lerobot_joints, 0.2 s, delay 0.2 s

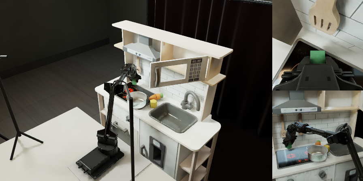R joints 27 30 -29 -2 59 4, 446 215 122, 47 20 -86, 40 -92 0, 26. Camera -537 -680 870, 63 57 -53, 66 -75 -1
{"j1.pos": 26.5, "j2.pos": 30.3, "j3.pos": -29.3, "j4.pos": -2.5, "j5.pos": 59.0, "j6.pos": 3.7, "grip.pos": 50}

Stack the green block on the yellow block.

{"j1.pos": 26.6, "j2.pos": 29.8, "j3.pos": -28.9, "j4.pos": -2.4, "j5.pos": 59.0, "j6.pos": 3.5, "grip.pos": 32}
